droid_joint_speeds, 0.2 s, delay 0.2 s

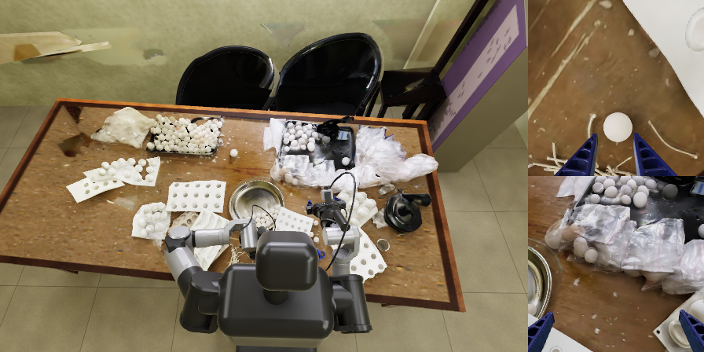R joints -11 -7 -6 -139 -14 86 -93, 442 -212 232, 82 13 -56, 17 -99 2, 103. L joints -52 44 -69 -117 53 88 65, 244 110 41, 1 -1 -100, -85 -53 0, 30. Camera -90 9 1426, 48 3 -88, 1 -100 -2

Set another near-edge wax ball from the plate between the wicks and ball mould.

[0.00, 0.00, 0.00, 0.00, 0.00, 0.00, 0.00, 0.00, -0.09, 0.01, 0.09, 0.15, 0.13, 0.00, 0.14, 0.71]
